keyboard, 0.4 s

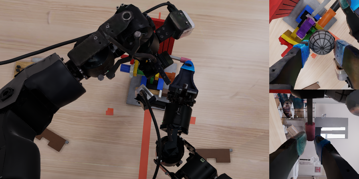R 118 734 314, 24 0 97, -2 -100 0, 11. L 44 703 312, 26 96 12, 49 -2 -87, 32. Camera 909, 0 94 33, 100 0 0

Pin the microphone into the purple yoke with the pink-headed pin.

R> x11 L> d1 s1 x32
